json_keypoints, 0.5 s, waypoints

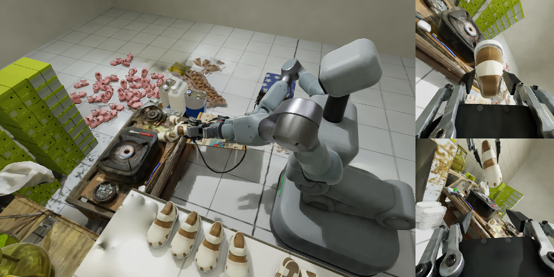R 509 -18 206, 80 60 -5, 51 -63 59, 78. L 591 130 314, 86 -14 -49, 33 -58 74, 59. Camera 220 738 1093, 24 -59 -77, -93 -37 0
{"right": {"points": [413.5, -89.8, 211.5, 484.3, 13.0, 176.5, 534.2, -48.4, 234.6]}, "left": {"points": [487.8, 147.1, 372.1, 604.0, 107.2, 342.9, 578.4, 153.1, 284.3]}}

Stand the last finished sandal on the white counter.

{"right": {"points": [436.3, -185.4, 198.3, 455.7, -82.0, 122.6, 537.9, -111.3, 167.2]}, "left": {"points": [469.0, 200.5, 381.2, 587.6, 201.6, 355.2, 574.1, 206.3, 320.6]}}
